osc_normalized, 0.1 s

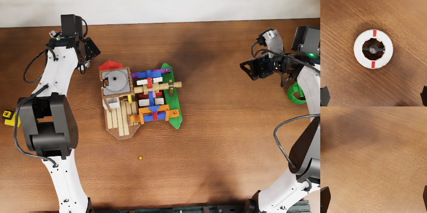R 470 -295 166, 54 37 -76, 48 -87 -10, 91. L 540 292 102, 42 18 -89, 57 -81 11, 93. Camera 19 32 914, 37 -2 -93, -4 -100 0

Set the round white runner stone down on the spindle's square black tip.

[-0.013, -0.046, -0.014, 0.001, 0.003, -0.021, -0.92, 0.008, 0.001, -0.019, 0.014, 0.003, -0.006, -0.97]
